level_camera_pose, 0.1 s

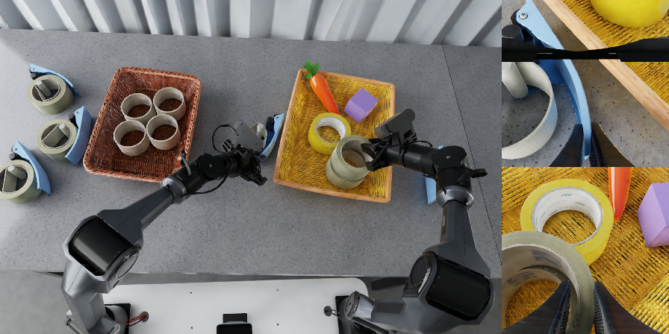R 323 757 396, -41 72 56, 81 1 59, 16. L 56 824 389, 58 65 48, 65 -3 -76, 5. Camera 868, 4 92 40, 100 -4 0
R581689349459572556581501559016 L514706347558565548565497424005

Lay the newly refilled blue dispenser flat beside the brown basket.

R579684350457570557580501560001 L509706343559565548565497424000
